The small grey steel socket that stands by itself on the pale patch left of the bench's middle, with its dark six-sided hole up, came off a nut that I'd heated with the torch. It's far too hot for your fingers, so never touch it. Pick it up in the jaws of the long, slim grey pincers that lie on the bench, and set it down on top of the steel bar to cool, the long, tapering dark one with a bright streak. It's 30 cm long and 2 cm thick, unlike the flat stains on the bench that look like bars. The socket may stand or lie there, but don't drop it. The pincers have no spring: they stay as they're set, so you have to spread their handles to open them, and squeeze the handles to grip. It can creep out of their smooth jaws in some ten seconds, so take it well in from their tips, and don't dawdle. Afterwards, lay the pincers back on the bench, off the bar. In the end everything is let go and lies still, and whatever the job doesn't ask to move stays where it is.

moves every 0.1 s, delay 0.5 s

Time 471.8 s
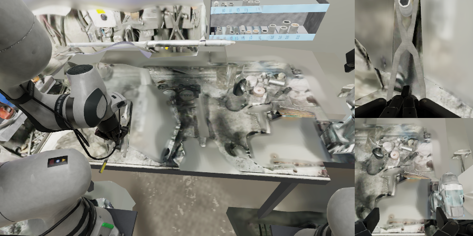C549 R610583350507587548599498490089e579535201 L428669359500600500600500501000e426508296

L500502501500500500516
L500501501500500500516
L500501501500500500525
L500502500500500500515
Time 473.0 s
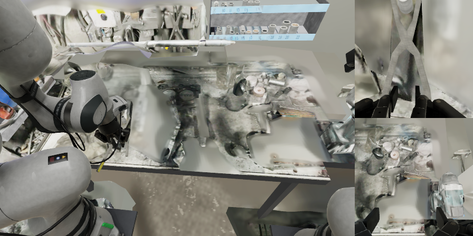C549 R610583350507587548599498490089e579535201 L428672360500600500600500501031e423509301

L509494508500490500500
L513498515500484499500
L516500516499484500500
L513502514499485500500
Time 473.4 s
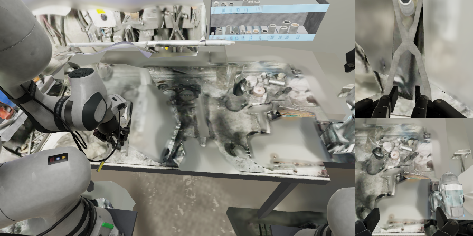C549 R610583350507587548599498490089e579535201 L428669360500600500600500502032e425508299

L507505508500492501500
L502509502
L499510500
L499508501
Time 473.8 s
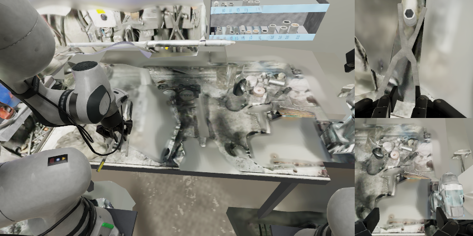C549 R610583350507587548599498490089e579535201 L433667365500600500598500522032e426508298

L500505501
L501503501
L501501500500500500468
L501501500500500500468
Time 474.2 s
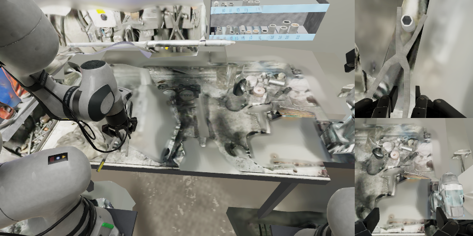C549 R610583350507587548599498490089e579535201 L434670366500600500596500528032e423509303

L501501500500500500471
L501501501500500500482
L501500501500500500490
L501501500500500500490
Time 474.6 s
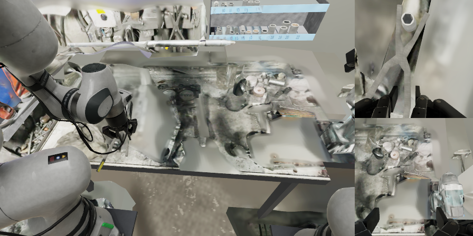C549 R610583350507587548599498490089e579535201 L434672367500600500596500528029e422510306

L501500498500500500490
L501499496
L501496492
L500494490
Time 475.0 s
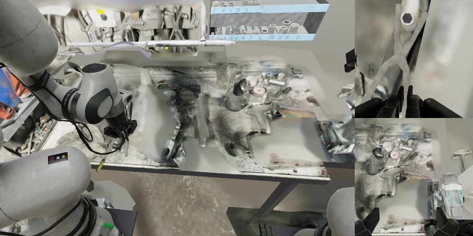C549 R610583350507587548599498490089e579535201 L434672367500600500596500528010e422510307

L499487491
L499484493
L501480494
L502480495
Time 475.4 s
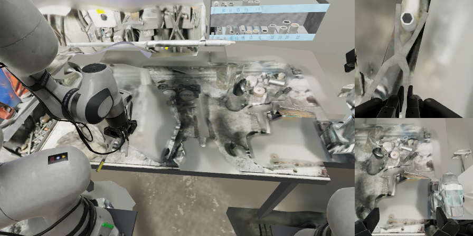C549 R610583350507587548599498490089e579535201 L435672365500600499596500529010e423510305

L501481498
L500484499
L499492499
L500497500
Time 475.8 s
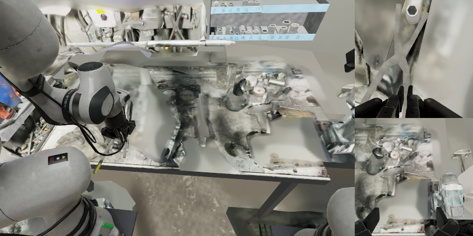C549 R610583350507587548599498490089e579535201 L434666362500600500596500529010e427508296

hold
hold
hold
L507498504
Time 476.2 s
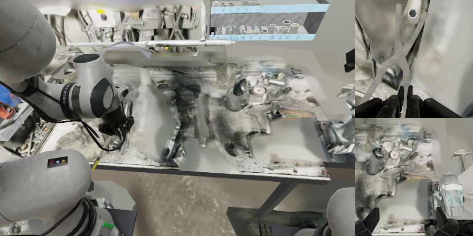C549 R610583350507587548599498490089e579535201 L435660362499600500596501528010e431507287

L513497507
L523497512500501499490
L527497515
L536499521
L542501524500501501490
L548505528
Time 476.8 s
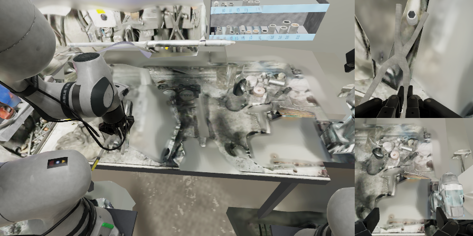C549 R610583350507587548599498490089e579535201 L437660363500600500596500528010e431507287

L548508530
L543515527499501501490
L538520523
L525524516
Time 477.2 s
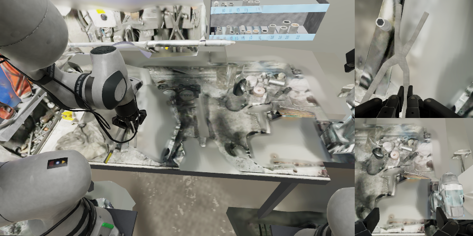C549 R610583350507587548599498490089e579535201 L452659371501600500596499526010e430508296

L516525512501501500490
L507521506
L504516503
L502509502
